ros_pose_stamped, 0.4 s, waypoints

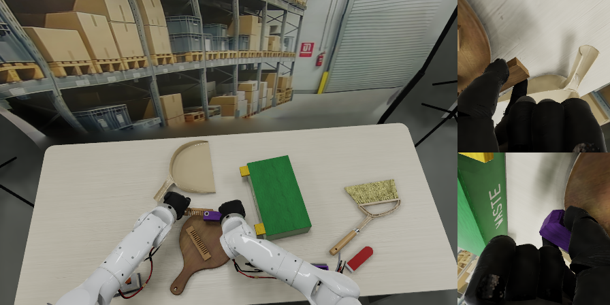R 511 24 64, 5 24 -97, -99 16 -1, 27, tips 13 -117 203, 15 -156 197, -3 -123 128, 10 -123 116, 29 -121 107. L 547 215 74, -6 -20 -98, 99 -11 -3, 23, tips 0 129 219, -3 158 202, -14 122 126, 0 125 114, 14 123 106. Camera 61 51 1369, 49 -2 -87, -7 -100 -1
right_pose: {position: {x: 0.5106, y: 0.0245, z: 0.0641}, orientation: {x: -0.642, y: 0.756, z: 0.077, w: 0.098}}
right_gripper: {position: 0.0272}
right_thumb: {thumb_x: 0.0134, thumb_y: -0.1170, thumb_z: 0.2032}
right_index: {index_x: 0.0147, index_y: -0.1564, index_z: 0.1969}
right_middle: {middle_x: -0.0033, middle_y: -0.1230, middle_z: 0.1278}
right_ring: {ring_x: 0.0098, ring_y: -0.1231, ring_z: 0.1163}
right_little: {little_x: 0.0293, little_y: -0.1209, little_z: 0.1072}
left_pose: {position: {x: 0.5469, y: 0.2154, z: 0.0739}, orientation: {x: 0.740, y: 0.664, z: -0.089, w: 0.058}}
left_gripper: {position: 0.0234}
left_thumb: {thumb_x: 0.0004, thumb_y: 0.1287, thumb_z: 0.2189}
left_index: {index_x: -0.0031, index_y: 0.1582, index_z: 0.2024}
left_middle: {middle_x: -0.0139, middle_y: 0.1224, middle_z: 0.1257}
left_ring: {ring_x: -0.0003, ring_y: 0.1250, ring_z: 0.1142}
left_little: {little_x: 0.0142, little_y: 0.1232, little_z: 0.1056}

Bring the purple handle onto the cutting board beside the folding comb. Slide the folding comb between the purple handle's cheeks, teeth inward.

right_pose: {position: {x: 0.5137, y: 0.0403, z: 0.0441}, orientation: {x: -0.641, y: 0.757, z: 0.080, w: 0.099}}
right_gripper: {position: 0.0000}
right_thumb: {thumb_x: 0.0133, thumb_y: -0.1170, thumb_z: 0.2033}
right_index: {index_x: 0.0147, index_y: -0.1565, index_z: 0.1970}
left_pose: {position: {x: 0.5442, y: 0.2056, z: 0.0519}, orientation: {x: 0.736, y: 0.670, z: -0.086, w: 0.053}}
left_gripper: {position: 0.0000}
left_thumb: {thumb_x: 0.0000, thumb_y: 0.1288, thumb_z: 0.2189}
left_index: {index_x: -0.0031, index_y: 0.1583, index_z: 0.2025}
